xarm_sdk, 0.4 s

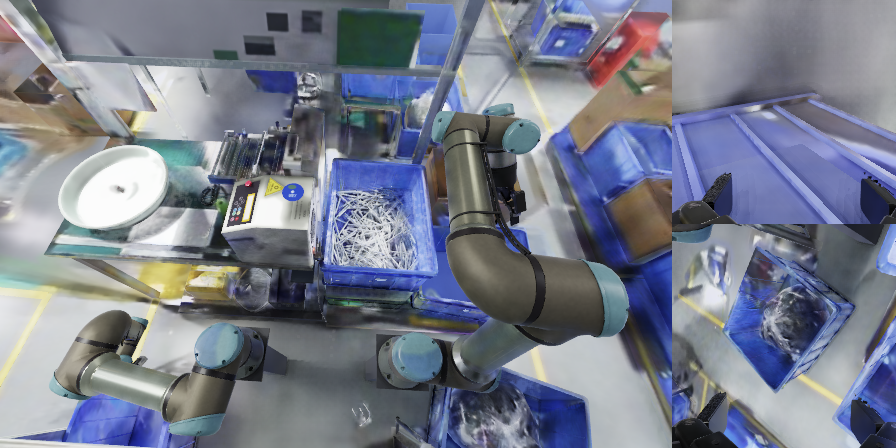R 386 -529 1031, -56 -30 -77, 74 23 -63, 87. L -148 792 194, -43 -47 -77, -3 -85 53, 88. Camera -82 -46 1798, 48 2 -88, 5 -100 1
right.set_servo_cartesian([386.1, -528.9, 1030.6, -140.9, 5.5, 111.5])
right.set_gripper_position(849)
left.set_servo_cartesian([-147.5, 792.3, 194.5, 145.5, 20.6, -15.6])
left.set_gripper_position(850)

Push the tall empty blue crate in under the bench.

right.set_servo_cartesian([386.2, -528.8, 1030.6, -140.9, 5.5, 111.6])
right.set_gripper_position(850)
left.set_servo_cartesian([-175.2, 790.7, 194.2, 145.4, 20.6, -15.5])
left.set_gripper_position(847)
